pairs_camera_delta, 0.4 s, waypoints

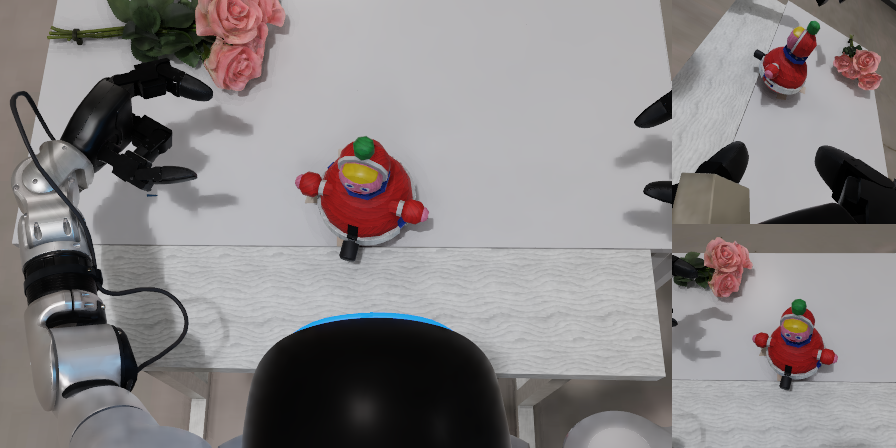R 287 -64 693, -79 9 60, -18 -98 -8, 49, tips -12 47 129, -16 105 126, -48 36 55. L -140 -94 753, 99 12 -9, 14 -94 31, 73, tips 25 41 125, 23 126 131, 51 47 52. Camera 845, -6 -35 -93

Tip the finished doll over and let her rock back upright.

R: position x=+0 y=+0 z=+0 rotation rx=+0.0 ry=+0.0 rz=+0.1 grip=+5 thumb thumb_x=+0 thumb_y=+1 thumb_z=+0 | L: position x=-53 y=+4 z=-69 rotation rx=+13.3 ry=-22.8 rz=+11.0 grip=+5 thumb thumb_x=+0 thumb_y=+1 thumb_z=+0 index index_x=+0 index_y=-1 index_z=+0 middle middle_x=+0 middle_y=+0 middle_z=+0
